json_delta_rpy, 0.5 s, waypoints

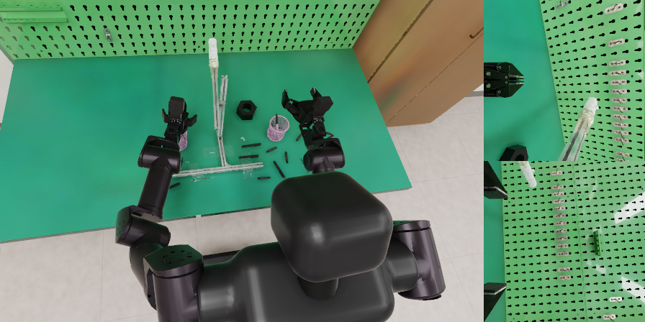R 662 -228 325, 100 8 4, 8 -99 -9, 112. L 689 211 214, 93 -19 -31, -23 -97 -7, 2. Camera 7 184 1154, 40 -17 -90, -15 -98 11

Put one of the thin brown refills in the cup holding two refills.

{"left": {"position": {"x": -13.4, "y": 15.4, "z": -53.4}, "rotation": {"roll": -5.7, "pitch": -3.4, "yaw": 2.4}, "grip": 0.00}}
